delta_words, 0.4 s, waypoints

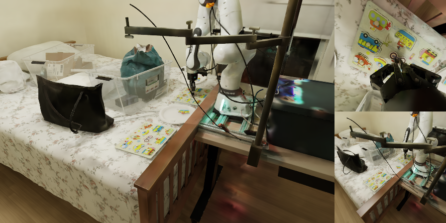R 192 689 1500, 7 100 -2, 4 -2 -100, 12. Camera 718, 0 49 87, 100 0 0

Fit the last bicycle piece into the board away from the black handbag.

R up 5 tipaway 1 open 16
